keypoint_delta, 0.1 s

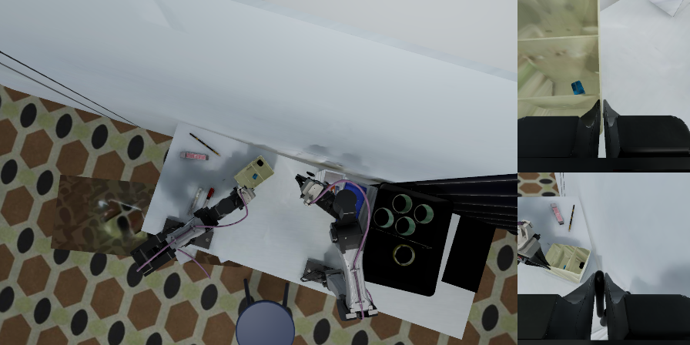R 123 1104 49, -75 29 59, 55 -22 81, 10. L -36 1395 14, 76 40 52, 56 0 -83, 3. Camera 1471, -1 100 6, 100 1 0

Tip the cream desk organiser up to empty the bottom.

R500500500505498508494503491 L500500500497500504502500496
